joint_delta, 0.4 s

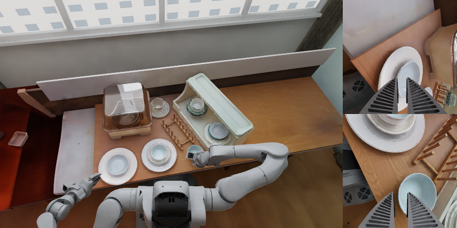R joints 35 -70 -134 -153 78 -60 -31, 345 -168 79, 35 12 -93, 92 -25 31, 29. L joints 146 20 -62 -122 -142 51 26, 213 439 117, 67 -25 -70, 66 -23 71, 18. Camera -164 23 1414, 55 -2 -84, 0 -100 3

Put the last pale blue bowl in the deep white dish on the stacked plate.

R481523480524479526494501 L500500500500500500500502
